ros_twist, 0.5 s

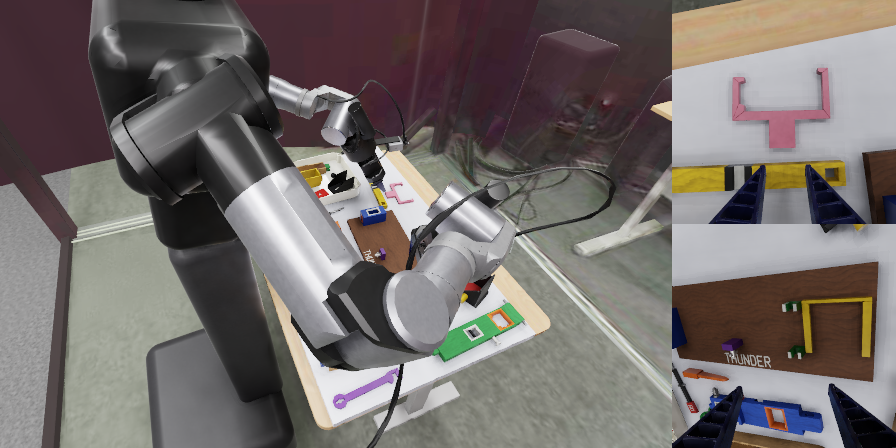R 340 -193 139, 12 40 -91, -18 -89 -42, 66. L 454 171 48, 49 -9 -87, -18 -98 0, 31. Camera -19 -605 821, 26 64 -72, 92 -38 0

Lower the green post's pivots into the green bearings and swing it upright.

right_twist: {linear: {x: 0.063, y: -0.092, z: -0.056}, angular: {x: -0.30, y: -0.12, z: 0.14}}
right_gripper: {position: 0.067}
left_twist: {linear: {x: 0.000, y: 0.001, z: 0.000}, angular: {x: 0.00, y: 0.00, z: 0.00}}
left_gripper: {position: 0.031}
